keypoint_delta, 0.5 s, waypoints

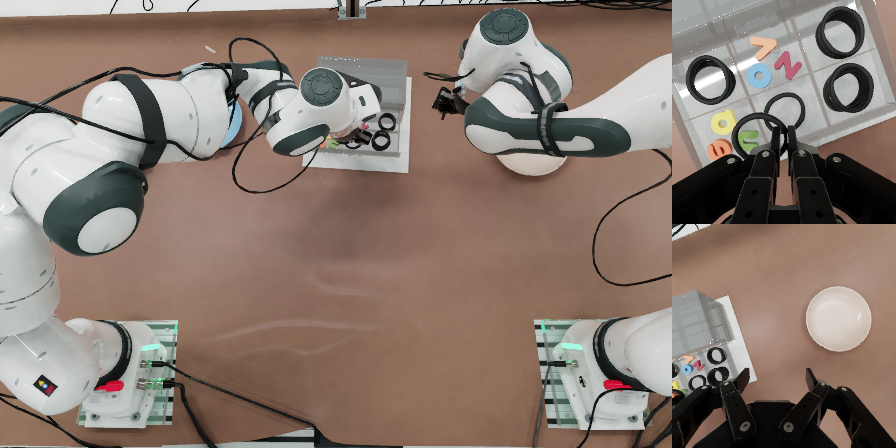R 262 877 537, 8 99 15, 90 -1 -43, 88. L 5 952 549, 15 95 28, 90 -1 -44, 9. Camera 1046, -3 95 32, 100 3 0

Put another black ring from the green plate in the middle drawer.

R500500500495500502504500498 L522501506488501503503501495
